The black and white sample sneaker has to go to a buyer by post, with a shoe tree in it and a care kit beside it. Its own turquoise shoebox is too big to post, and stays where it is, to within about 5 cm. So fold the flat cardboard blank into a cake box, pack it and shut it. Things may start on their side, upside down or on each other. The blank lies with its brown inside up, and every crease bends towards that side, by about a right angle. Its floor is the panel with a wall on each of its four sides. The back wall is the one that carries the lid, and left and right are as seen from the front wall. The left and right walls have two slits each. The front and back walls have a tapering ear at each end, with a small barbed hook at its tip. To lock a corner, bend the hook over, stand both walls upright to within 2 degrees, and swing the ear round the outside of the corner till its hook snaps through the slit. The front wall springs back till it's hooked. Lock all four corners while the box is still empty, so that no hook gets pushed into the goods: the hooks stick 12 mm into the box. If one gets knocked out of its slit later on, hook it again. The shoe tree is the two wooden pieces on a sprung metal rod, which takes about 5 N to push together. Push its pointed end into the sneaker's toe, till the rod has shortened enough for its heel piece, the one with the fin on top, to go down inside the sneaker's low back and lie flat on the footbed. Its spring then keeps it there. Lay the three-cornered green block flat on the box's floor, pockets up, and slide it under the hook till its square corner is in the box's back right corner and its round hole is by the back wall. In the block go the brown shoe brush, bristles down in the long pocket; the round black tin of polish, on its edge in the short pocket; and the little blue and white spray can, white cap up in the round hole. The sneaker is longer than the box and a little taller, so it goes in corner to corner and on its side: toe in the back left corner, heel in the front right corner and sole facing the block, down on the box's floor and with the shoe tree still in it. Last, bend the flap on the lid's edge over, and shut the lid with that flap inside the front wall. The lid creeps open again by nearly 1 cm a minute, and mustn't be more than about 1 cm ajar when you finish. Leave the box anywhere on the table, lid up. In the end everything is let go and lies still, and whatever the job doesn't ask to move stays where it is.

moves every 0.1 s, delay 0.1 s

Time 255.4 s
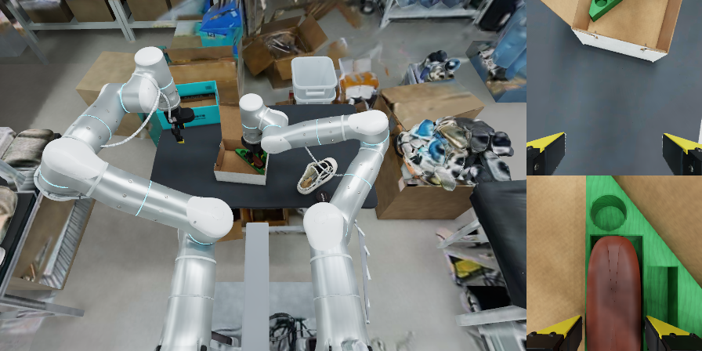C558 R483805468500600500571500570054e595692421 L397748468500600500512500401085e372641348

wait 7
R500494501
R500488501
R498484501
R499482502
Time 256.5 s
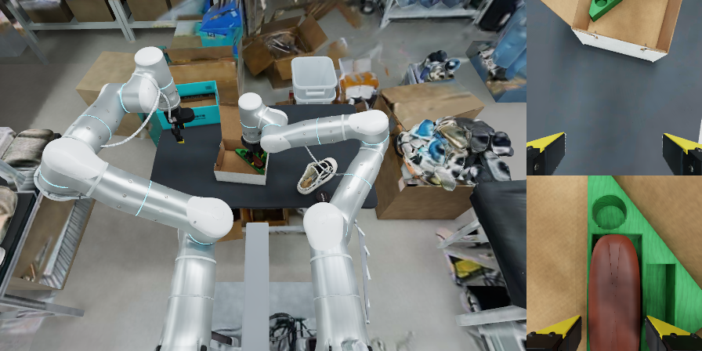C558 R483803468501600500571499571054e595691421 L397748468500600500512500401085e372641348

R499482501
R498482502
R498489502
R500489502
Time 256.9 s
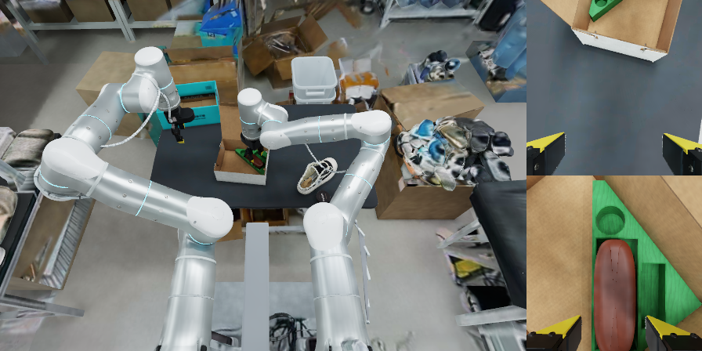C558 R483796468501600500571499571054e597691420 L397748468500600500512500401085e372641348

R504487501
R504483502
R503483501
R503483500500499501500
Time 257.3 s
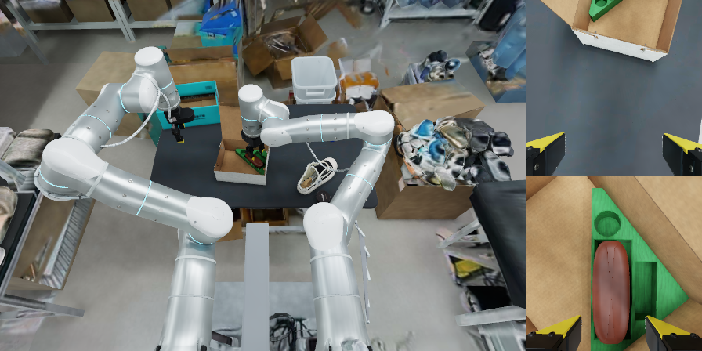C558 R485792468501600500571499570054e598690419 L397748468500600500512500401085e372641348

R503484499
R502483500
R502485500
R505487500500498501494
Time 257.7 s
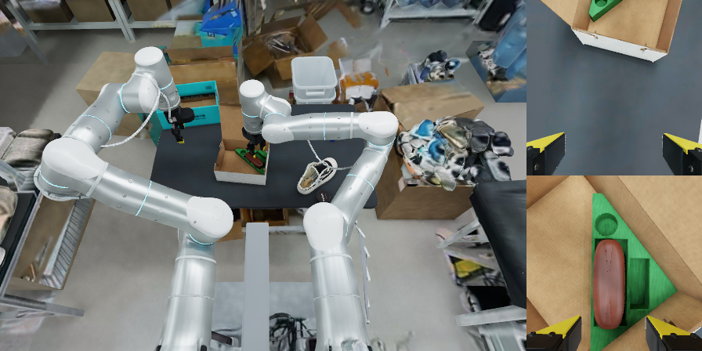C558 R486786468501600500570499571054e600689417 L397748468500600500512500401085e372641348

R509488500500497501494
R511488499500497501500
R511488499500496501500
R511489499500497500500
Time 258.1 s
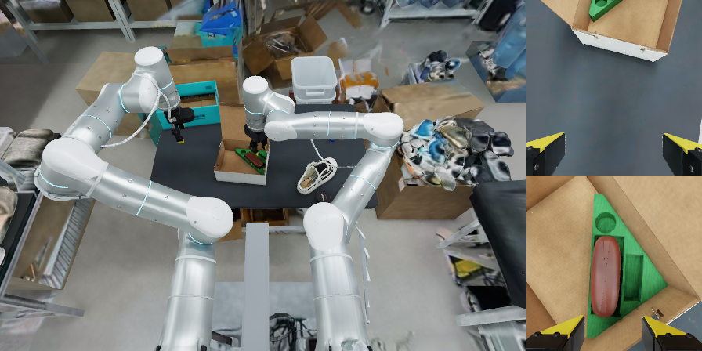C558 R490782468501600500567500574049e603688415 L397748468500600500512500401085e372641348

R511489499500497500500
R511489498500496501500
R511489498500497501500
R512489499500497500500
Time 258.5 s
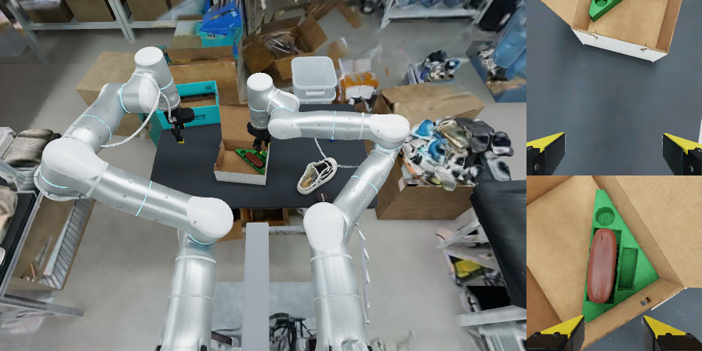C558 R494778467501600500563500578049e607687412 L397748468500600500512500401085e372641348

R512490499
R511490499500498501500
R512490499500497501500
R513490499500497500500
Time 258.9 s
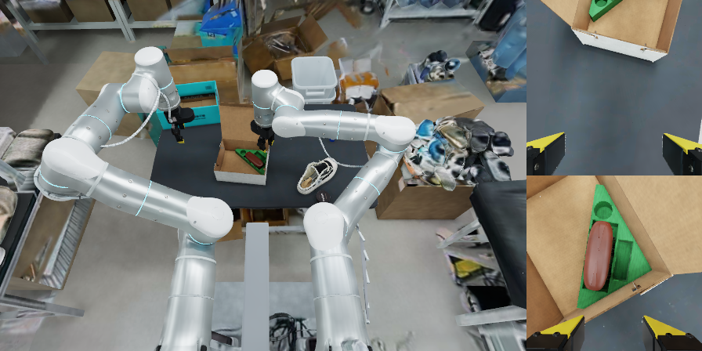C558 R499774467501600500559500580049e610686409 L397748468500600500512500401085e372641348

R512490499500497500500
R512490499500497501500
R512490499500497501500
R513491500500497500500
